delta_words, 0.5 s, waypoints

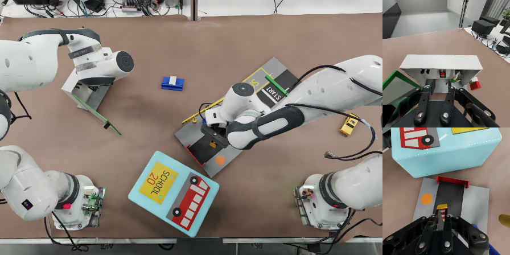R 101 974 286, -17 96 -21, -78 0 63, 16. L -448 883 551, -66 71 25, 36 0 93, 35. Camera 1045, -1 94 34, 100 1 0

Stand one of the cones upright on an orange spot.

R right 18 up 40 away 4 tipaway 14 ccw 8 tipright 9 close 15 L left 1 near 1 tipaway 0 open 1
